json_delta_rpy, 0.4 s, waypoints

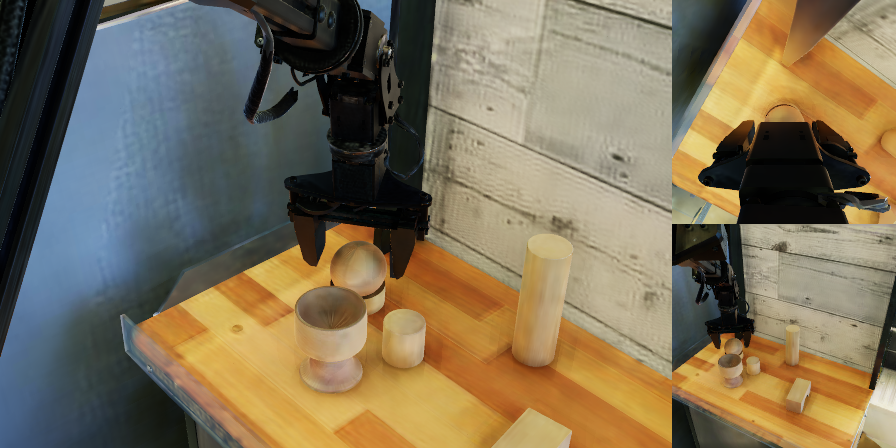R 378 242 48, 10 7 -99, 58 -81 0, 55. Camera 31 -148 416, 53 64 -55, 77 -64 0

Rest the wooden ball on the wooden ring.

{"arm": {"position": {"x": -3.9, "y": -3.5, "z": 23.0}, "grip": 1.00}}
